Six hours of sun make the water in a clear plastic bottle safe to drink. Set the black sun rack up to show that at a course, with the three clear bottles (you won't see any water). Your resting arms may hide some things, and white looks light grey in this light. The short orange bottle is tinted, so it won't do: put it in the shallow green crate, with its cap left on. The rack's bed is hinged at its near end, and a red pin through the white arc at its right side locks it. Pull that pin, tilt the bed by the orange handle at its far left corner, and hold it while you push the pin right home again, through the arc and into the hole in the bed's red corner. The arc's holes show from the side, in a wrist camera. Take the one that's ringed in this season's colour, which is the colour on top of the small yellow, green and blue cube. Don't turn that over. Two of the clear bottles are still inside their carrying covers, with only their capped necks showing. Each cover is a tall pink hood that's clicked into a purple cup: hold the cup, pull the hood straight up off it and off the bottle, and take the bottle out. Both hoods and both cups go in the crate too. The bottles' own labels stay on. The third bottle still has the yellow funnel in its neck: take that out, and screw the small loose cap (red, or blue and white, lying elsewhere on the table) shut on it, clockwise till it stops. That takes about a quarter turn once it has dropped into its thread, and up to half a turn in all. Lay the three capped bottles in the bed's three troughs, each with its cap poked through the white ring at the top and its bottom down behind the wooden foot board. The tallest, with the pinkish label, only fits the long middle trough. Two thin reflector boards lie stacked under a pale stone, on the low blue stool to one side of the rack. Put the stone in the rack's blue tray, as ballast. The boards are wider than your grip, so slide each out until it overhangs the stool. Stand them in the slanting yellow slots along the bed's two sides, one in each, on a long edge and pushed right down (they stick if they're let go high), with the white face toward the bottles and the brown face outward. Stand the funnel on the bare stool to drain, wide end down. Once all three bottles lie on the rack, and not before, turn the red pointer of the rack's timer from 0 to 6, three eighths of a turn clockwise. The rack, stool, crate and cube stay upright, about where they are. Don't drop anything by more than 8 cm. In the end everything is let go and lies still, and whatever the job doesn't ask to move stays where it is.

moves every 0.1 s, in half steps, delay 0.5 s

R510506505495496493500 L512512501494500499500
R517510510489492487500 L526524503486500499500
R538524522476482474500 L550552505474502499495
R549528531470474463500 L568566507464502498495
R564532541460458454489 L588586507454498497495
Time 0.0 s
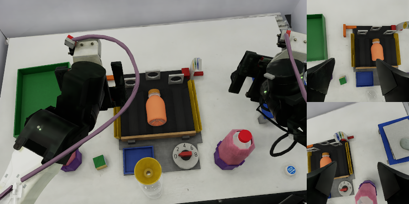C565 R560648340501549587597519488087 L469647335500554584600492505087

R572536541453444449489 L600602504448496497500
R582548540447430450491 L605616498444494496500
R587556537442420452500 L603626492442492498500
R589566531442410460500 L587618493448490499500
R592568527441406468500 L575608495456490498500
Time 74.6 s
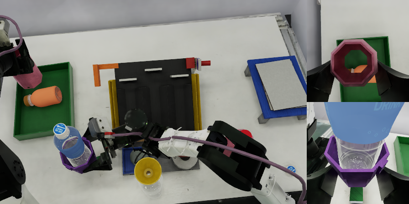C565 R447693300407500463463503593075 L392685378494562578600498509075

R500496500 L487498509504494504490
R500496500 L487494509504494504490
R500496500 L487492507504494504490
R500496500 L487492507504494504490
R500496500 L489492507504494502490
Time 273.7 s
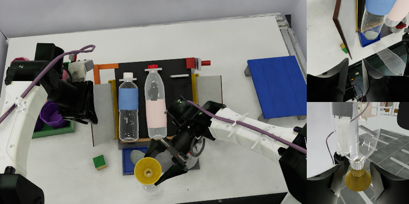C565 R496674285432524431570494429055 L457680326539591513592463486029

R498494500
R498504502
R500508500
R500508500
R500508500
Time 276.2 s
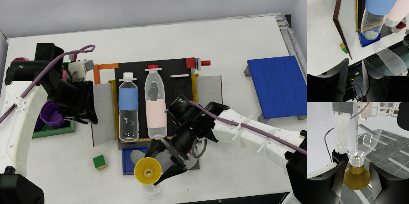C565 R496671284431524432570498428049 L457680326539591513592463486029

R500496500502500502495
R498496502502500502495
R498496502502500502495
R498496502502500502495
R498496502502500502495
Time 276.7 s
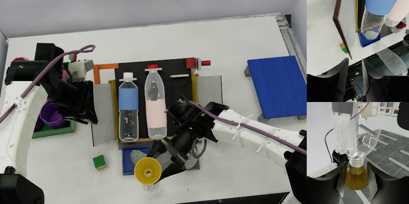C565 R496671284431524432570497428042 L457680326539591513592463486029

R498496502502500502495
R498496502502500502495
R498496502502500502495
R498496502502500502495
R498498502502500502495
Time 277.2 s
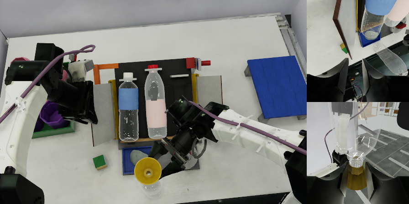C565 R496671284431524432570497429033 L457680326539591513592463486029

R498498502502500500495
R500498500502500500508
R500500500
hold
hold
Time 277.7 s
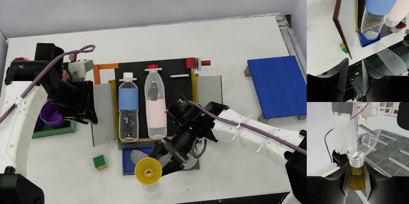C565 R496671284431524432570497429029 L457680326539591513592463486029

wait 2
R500486500
R500468500
R500454500
R502446498
R516436506508506503500
R526426517518510506500
R550424539541522510500
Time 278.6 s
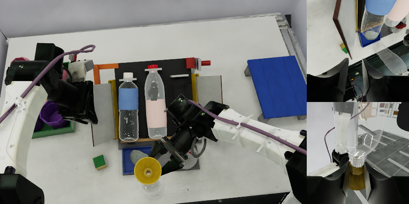C565 R495670284431524432570499428029 L457680326539591513592463486029

R568424561559532514500
R586446581575540515500
R594464588585542516500
R593486592589538513500
R593502592588536509500
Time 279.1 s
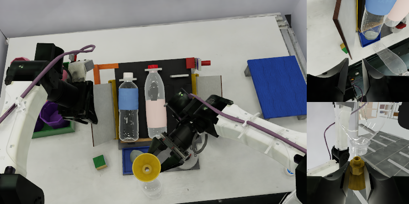C565 R496661286429527435568504427029 L457680326539591513592463486029

R597516598592534507500
R600520602596532505500
R608522611602530504500
R609522615608528501500
R613526616611524497500
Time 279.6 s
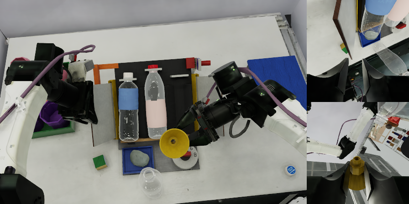C565 R511651301414540469548544424029 L457680326539591513592463486029

R617526616613520491500
R621528618614518483500
R625530621615518477500
R629532619614516469500
R633536620612516463500
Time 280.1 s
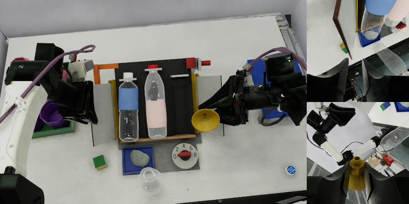C565 R533654323411542516530582452029 L457680326539591513592463486029

R637538620609518455500
R641538618608520446500
R643536615604522440500
R647534615603526436500
R650534609599530431500
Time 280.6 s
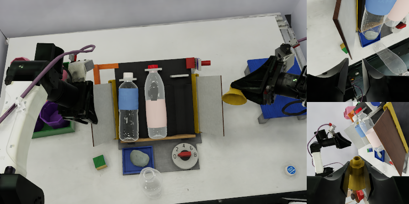C565 R555660342420534549537593496029 L457680326539591513592463486029

R651532603595534429500
R649526595591538429500
R648520589588542426500
R635522576579542431500
R624524563573542437500
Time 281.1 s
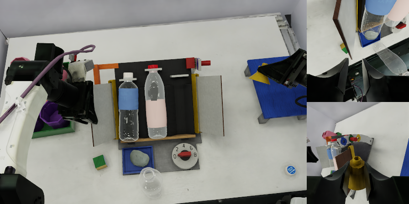C565 R583672364438521576566566536029 L457680326539591513592463486029

R593524539557534451500
R568522521546528464500
R544510504535520475500
R532502499528514483500
R526500497521512488500
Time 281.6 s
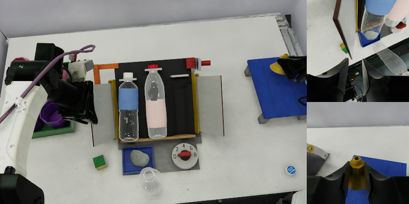C565 R604684379456508590588526541029 L457680326539591513592463486029

R525500494515510491500
R523498492511510495500
R523494492510510497500
R521494490508510497500
R521496490506510497500
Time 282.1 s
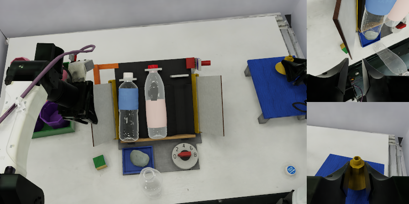C565 R611693384465498593593505535029 L457680326539591513592463486029

R521498490506510499500
R521496490506510499500
R519496492506508499500
R514494497504506498500
R506496501
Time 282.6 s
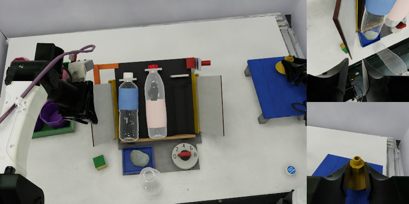C565 R612693384465496593593502536029 L457680326539591513592463486029

hold
hold
hold
R498504500
R498504500
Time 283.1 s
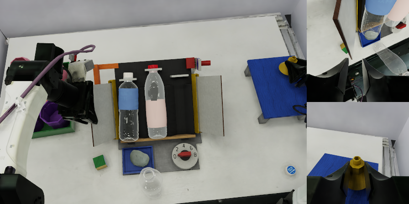C565 R614692383468494595595500532029 L457680326539591513592463486029

R498504500
R498504500
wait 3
R498506500
R498512500
R498516500
R498516500
R498510500
R500508500
R500508500
R500508498
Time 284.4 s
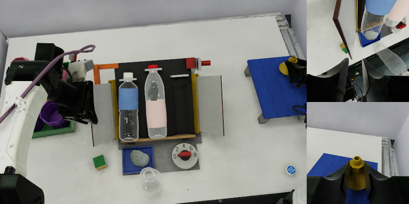C565 R615694383469494595595501531029 L457680326539591513592463486029

R498508498
R498508498
R498506498
R498508498
R498508498
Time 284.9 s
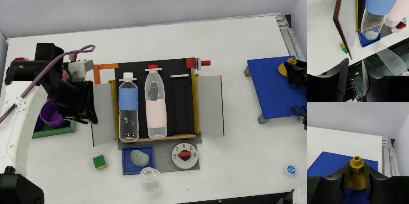C565 R615695383469493595595500531029 L457680326539591513592463486029

R496506500
R498506500
R498506500
R500506498
R498506500
R498506500
R498506500
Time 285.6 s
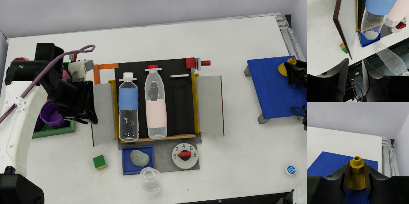C565 R615695383469493595595499531029 L457680326539591513592463486029

R498506498
R498506500
R498506500
R500506500
R500506498
R500506498
R500506500
R500506500
R500506500
R500504500
R500506500
R500506500498500502531 L508498485501502508500
R500504500498500502531 L513496471503502514500
R500496500502500500523 L523480446508506525500
R502470504511500495500 L533462427517508532500
R502464504513500495500 L542444404528510541500
R502466504513500495500 L541440386535510548500
R504466504513500495500 L536448381539508548540
R502468504513500495500 L528460384539504548540
R505464486510498497500 L512478397538498544540
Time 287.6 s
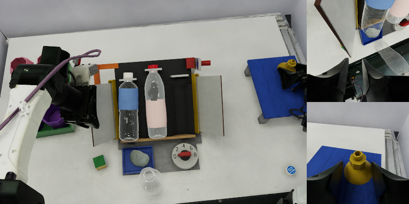C565 R614700382469498595595504531059 L460680321532594513594471482029

R507462471508496499500 L505490410540496542520
R513464451 L497502425542494538515
R518466437502498500500 L494506435547494535506
R516474437498498500500 L495512447551494529500
R512484439496498502500 L494516455556494526500
